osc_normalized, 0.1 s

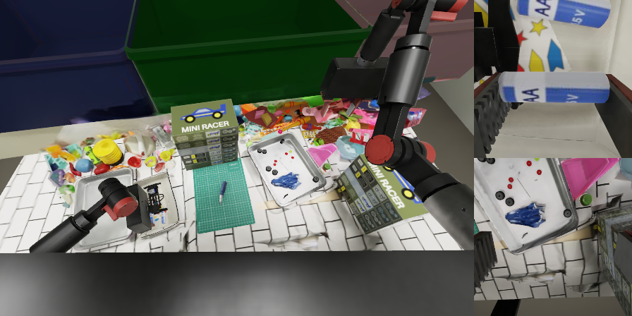R 549 -302 349, 0 0 -100, 0 -100 0, 70. L 334 327 3, 0 -1 -100, -94 -34 0, 47. Base. Head 0 58. Camera 109 -1 792, 53 -1 -85, -1 -100 0

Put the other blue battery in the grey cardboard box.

[0.000, 0.000, 0.000, 0.000, 0.000, 0.000, -1.00, -0.001, 0.000, -0.009, 0.000, 0.000, 0.004, -0.20, 0.000, 0.000, 0.000, 0.000, 0.000]
